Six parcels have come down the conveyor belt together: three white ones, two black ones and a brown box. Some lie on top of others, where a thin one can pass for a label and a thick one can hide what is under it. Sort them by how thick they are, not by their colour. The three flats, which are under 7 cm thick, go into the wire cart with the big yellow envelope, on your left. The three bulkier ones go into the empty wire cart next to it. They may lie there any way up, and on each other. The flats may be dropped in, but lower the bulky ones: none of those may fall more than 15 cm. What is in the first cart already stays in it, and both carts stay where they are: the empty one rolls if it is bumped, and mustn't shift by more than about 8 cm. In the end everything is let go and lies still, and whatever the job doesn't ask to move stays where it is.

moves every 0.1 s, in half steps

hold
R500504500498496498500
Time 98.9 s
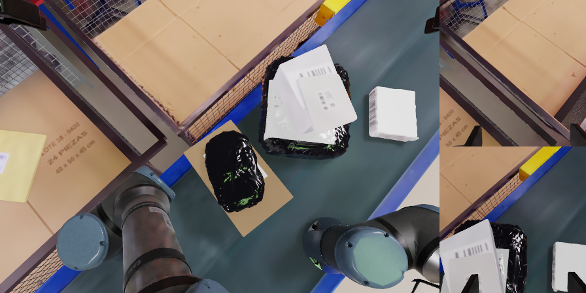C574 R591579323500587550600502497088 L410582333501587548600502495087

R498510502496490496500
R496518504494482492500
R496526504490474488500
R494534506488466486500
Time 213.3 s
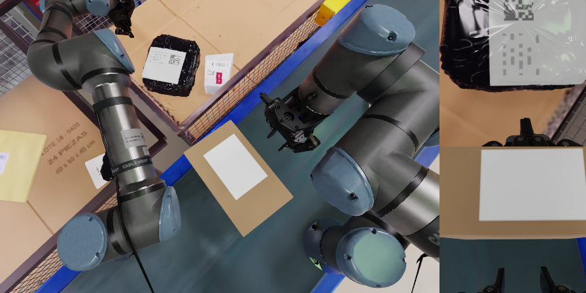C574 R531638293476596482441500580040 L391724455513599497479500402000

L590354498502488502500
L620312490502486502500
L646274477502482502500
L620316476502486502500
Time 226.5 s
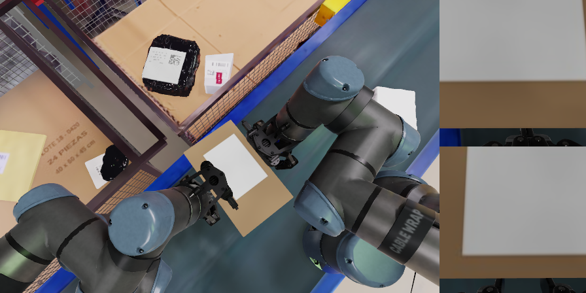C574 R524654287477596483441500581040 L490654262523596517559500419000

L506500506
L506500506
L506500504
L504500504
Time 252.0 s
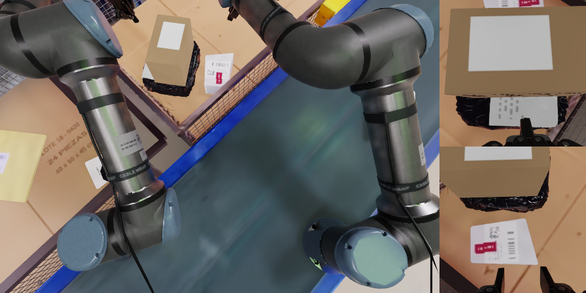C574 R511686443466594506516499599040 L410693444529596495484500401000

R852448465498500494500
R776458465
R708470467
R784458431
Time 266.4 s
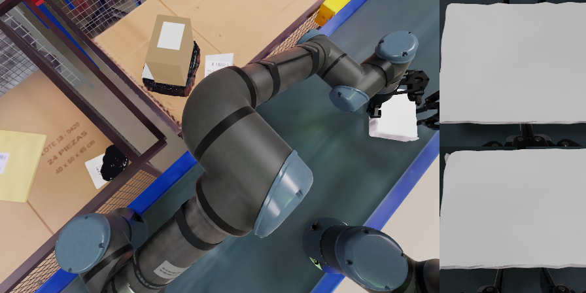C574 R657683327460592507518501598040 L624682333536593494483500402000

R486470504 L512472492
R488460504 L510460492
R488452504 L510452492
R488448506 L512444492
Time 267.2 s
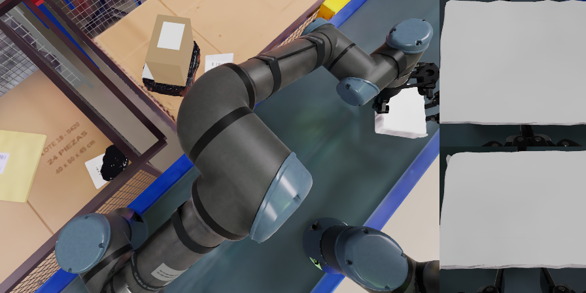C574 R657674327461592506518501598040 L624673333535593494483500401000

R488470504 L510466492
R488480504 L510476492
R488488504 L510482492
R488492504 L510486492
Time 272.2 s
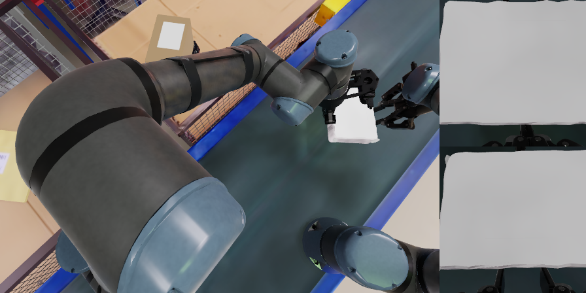C574 R614669322458591501506501600040 L580668324534594498495499400000

R450496498502496504500 L468492492
R450494498 L468490492500498498500
R446494498502496504500 L464490492
R444494496 L460490490500496498500
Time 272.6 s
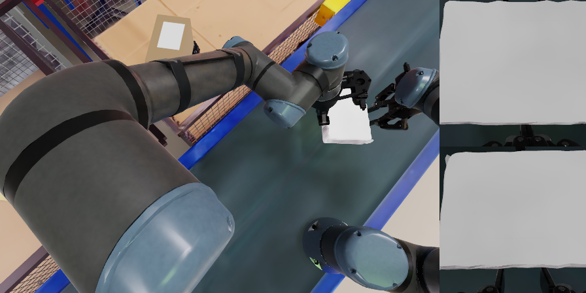C574 R610669322458591501505501600040 L576668323533594498496499400000

R442494496500496502500 L458490490
R440494496500496502500 L458490490
R440494496500496502500 L458490490502496498500
R440494496500494504500 L458490490
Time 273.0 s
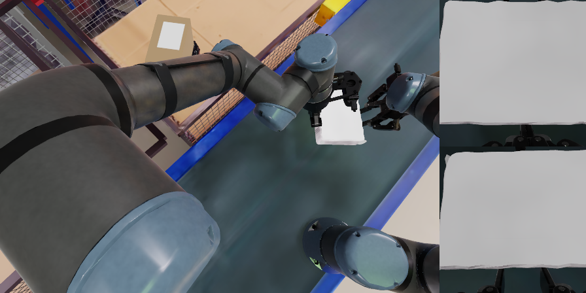C574 R603669321458591500503501600040 L569667322533594498498499400000

R452494498 L468490492
R452494498 L468490492
R450494498 L468490494500498498500
R446494496500496502500 L464492492
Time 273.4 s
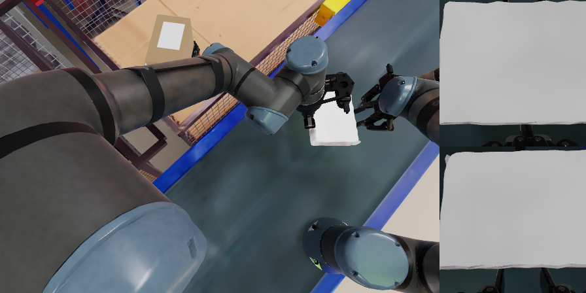C574 R599668321457590500501501600040 L564667321533594499499499400000

R444494496 L460492492500496498500
R442494496500496502500 L458492490
R440494496 L458492490
R440494496500496504500 L458490490502496498500
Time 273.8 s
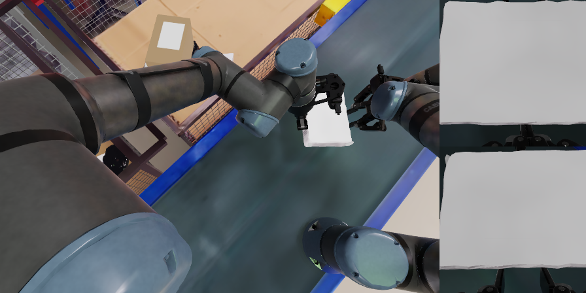C574 R593668320457590499500501600040 L559667320533594499501499400000

R440494496 L458490490
R452494496 L468490492
R452494496502496504500 L468490494500498498500
R450494496 L468492494500498498500
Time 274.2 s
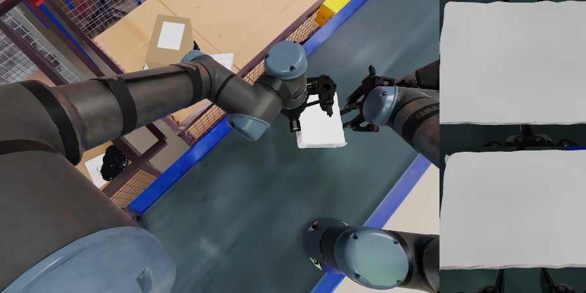C574 R588668320457590498499501600040 L554666319533595500502499400000

R446494496 L464492492
R444494496500496504500 L460492492500496498500
R442494496 L458492492
R440494496500494504500 L458492492
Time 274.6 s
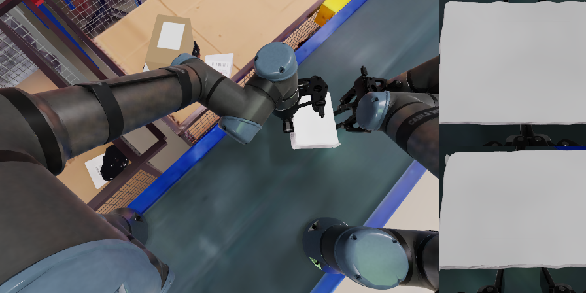C574 R583668319457590498497501600040 L549666318532595500504499400000

R440494496500494504500 L458492490502496498500
R440494494500494502500 L458492490
R452494496 L468492492
R450494496 L468492494502498500500
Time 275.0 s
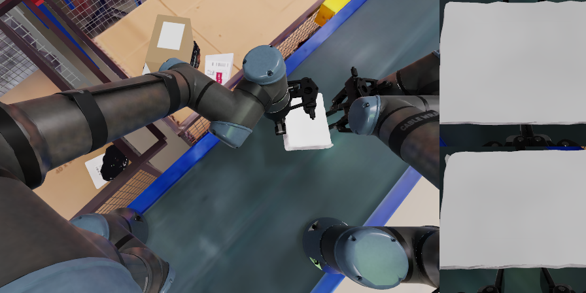C574 R578668319456590497495501600040 L544666317532595501505499400000

R450494496500496504500 L466492494500498500500
R446494496 L464492494
R442494494 L460492492500496498500
R440494494500496504500 L456492492
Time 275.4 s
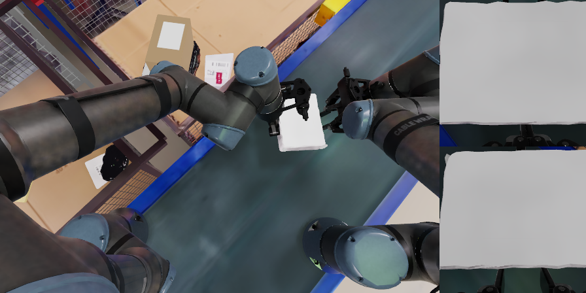C574 R572667318456590496494501600040 L538665316532595501506499400000

R440492494 L456492490500496498500
R440492494502496504500 L456492490
R440492494 L456492490500496498500
R452494496502496502500 L468492492
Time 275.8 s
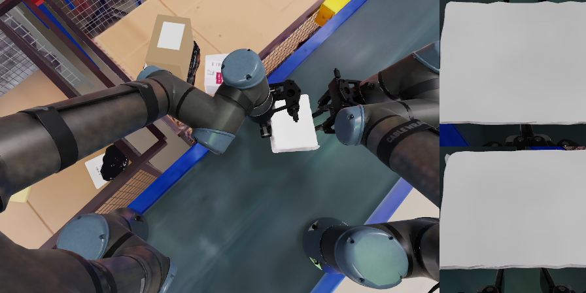C574 R567667318456590496493501600040 L533665315532595502508499400000

R452494496 L468492492
R450494496500496502500 L468492492500498498500
R448494496500494504500 L464492492502498498500
R444494496500494504500 L460492492502496500500
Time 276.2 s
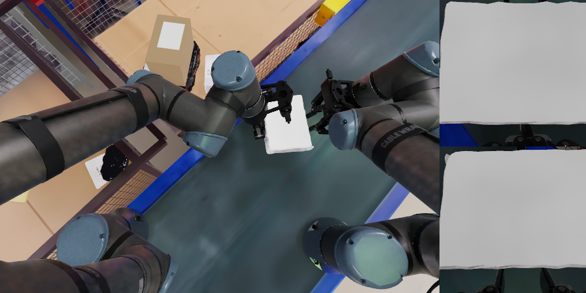C574 R562667317456590495491501600040 L528665314531595502509499400000

R440494494500494504500 L458494492
R440494494500496504500 L456494492
R440494494 L456494492500496500500
R438492494500496504500 L456494492
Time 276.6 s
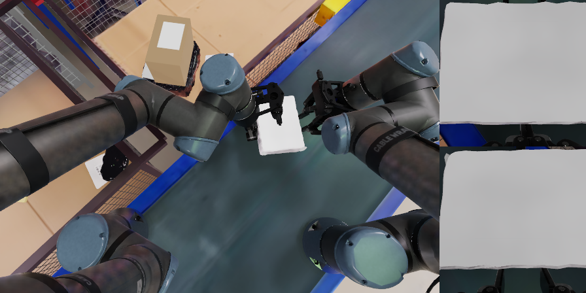C574 R556667317456589494489501599040 L522664313531595503511500401000

R446492494 L464494492
R446492496500496504500 L464494492500496498500
R446492496500494504500 L464494492
R444492496500494504500 L460494492500496498500
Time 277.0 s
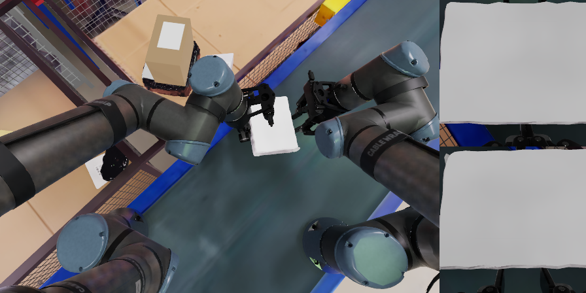C574 R551667316455589494488501599040 L517664312530595503513499401000

R440494494500494504500 L458494492
R440494494500494504500 L456494490500496500500
R438494494500494504500 L456494490
R438494494498494504500 L456494490500496500500
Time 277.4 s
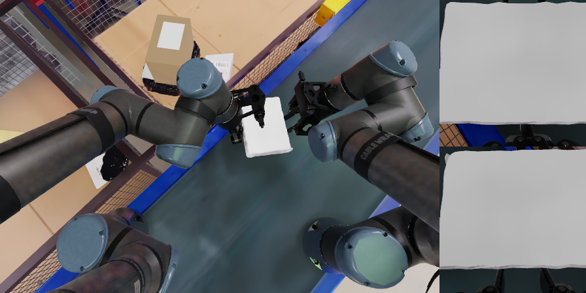C574 R545666316455589493486501599040 L511664311530595504515499401000

R438494494498494504500 L456494492
R448494494 L464494492
R446494496 L464494494500496500500
R446494496500496504500 L464494494
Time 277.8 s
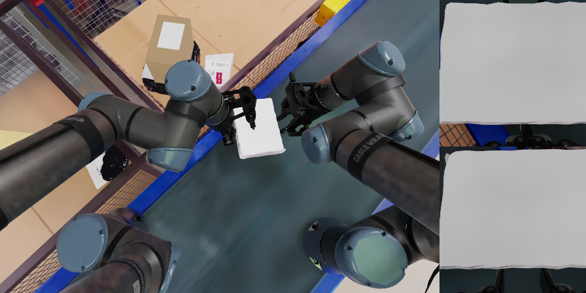C574 R540666315455589491484501599040 L506663310529596504516499401000

R444494496500496504500 L462494494500496500500
R440494496500494506500 L458494494500496500500
R438494496500494506500 L456494492500494500500
R438494496500494506500 L456494492
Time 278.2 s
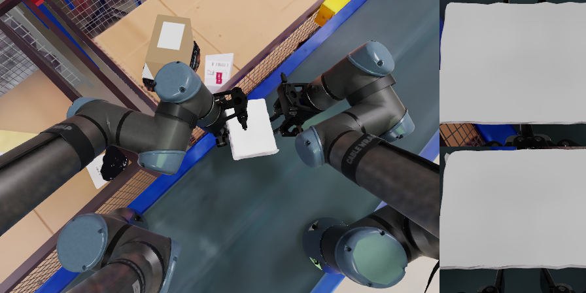C574 R534666315454588491482501598040 L501663309528596504518499402000

R438494496498494504500 L456494492500494500500
R438492496498494504500 L456494492
R450492496498496504500 L466494494
R448492496500496504500 L466496494500496500500
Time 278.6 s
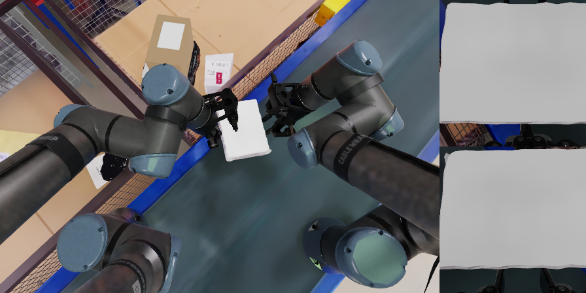C574 R529666314454588489481502598040 L495663308528596505520499402000

R448494496500496504500 L466496494
R444494496500494506500 L462496494500496500500
R442494496500494506500 L460496494500496502500
R438494496498494506500 L458494494
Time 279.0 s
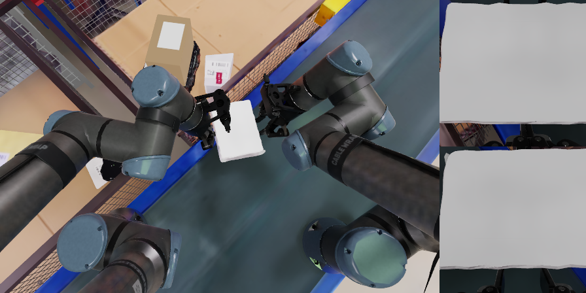C574 R524666314453588489479502598040 L491662307527596505522499402000

R438494496498494506500 L456494492498496502500
R438492496498494506500 L456494492498494502500
R436492496498494506500 L456496492
R448492496500494504500 L466496494
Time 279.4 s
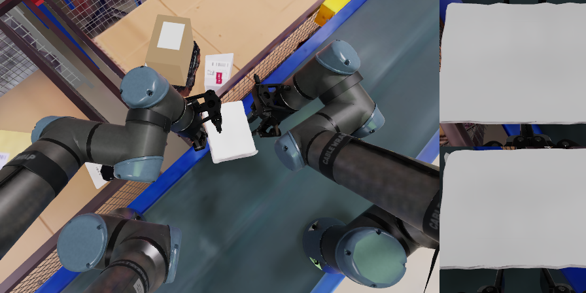C574 R519666314452587487477502597040 L486662306525597504524498403000

R448492496500494504500 L466496494
R446492496500494504500 L466496494500496500500
R444492496498494506500 L462496494
R440494496498494506500 L458496494500494500500
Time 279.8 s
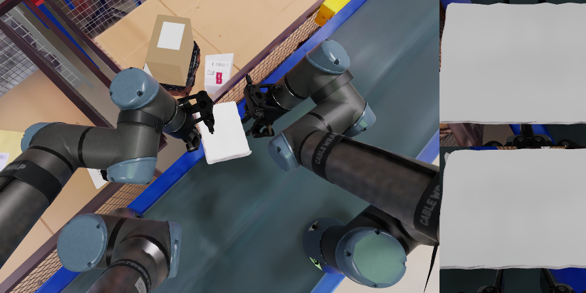C574 R513666313452587486475502597040 L480662305525597505525498403000

R438494496498494506500 L458496492
R438494496498494506500 L456496492498494502500
R438492496498494506500 L456496492498494502500
R438492496498494506500 L456496492498494502500
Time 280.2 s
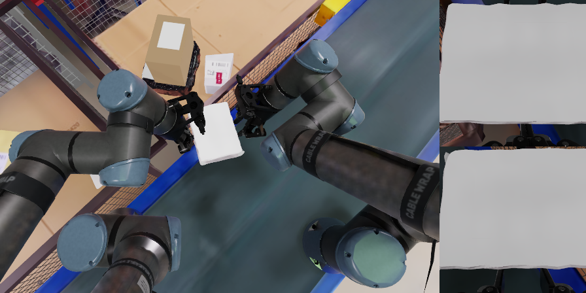C574 R507667313451586484473503596040 L475661304524597505528498404000

R448492496498494504500 L466498494
R448492496498494504500 L466498494
R446492496500494506500 L466498494500496500500
R444492496500494506500 L462498494500496502500
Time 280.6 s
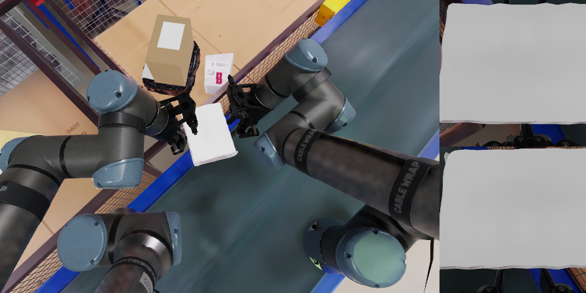C574 R503667313451585482471503596040 L470661303523597505529498404000

R440494496498494506500 L460498494498494502500
R438494496498492506500 L458498492498494502500
R438492496498492506500 L456498492498494502500
R436492494498492506500 L456496492498494502500
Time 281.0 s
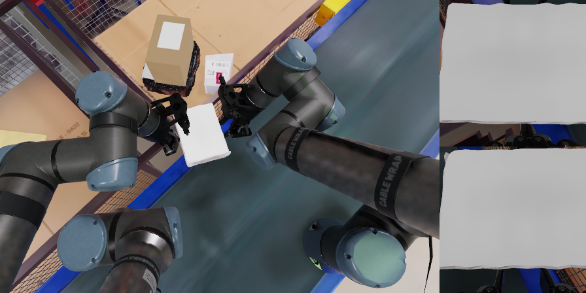C574 R497667313450585481469503595040 L465661303521598504532497405000

R436492494498492506500 L456496492
R446492494498494506500 L466498494
R446492496498494506500 L466498494500496500500
R446492496498494506500 L466498494498496502500
